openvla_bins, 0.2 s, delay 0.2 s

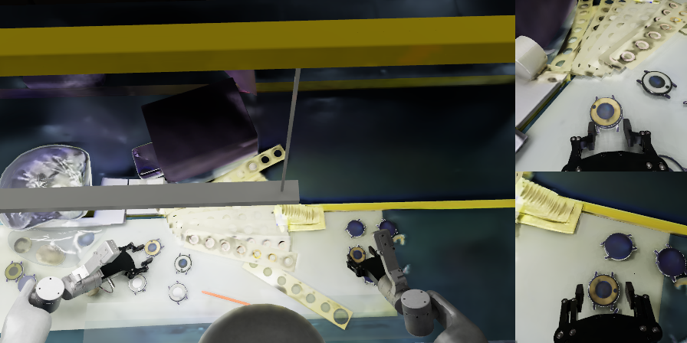R 280 226 1142, -24 -30 92, 94 -33 14, 57. L -316 231 1172, 68 -24 69, 60 73 -32, 39. Camera 1181, 0 -40 -92

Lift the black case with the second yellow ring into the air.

128 133 136 128 128 128 206 128 125 121 128 128 128 140
